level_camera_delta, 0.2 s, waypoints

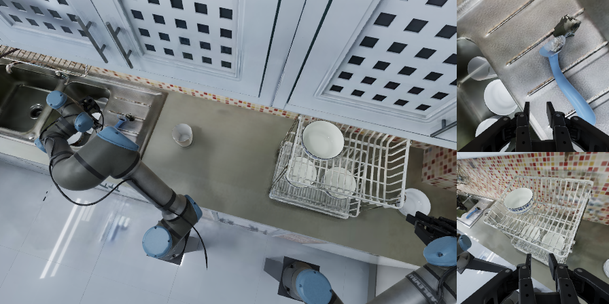R 531 736 72, -32 73 61, 95 22 24, 32. L -689 1197 601, 6 99 14, 66 7 -75, 32. Camera 1261, 0 94 34, 100 0 0

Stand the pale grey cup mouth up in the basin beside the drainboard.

R500500500500500500501 L678467528498531487501
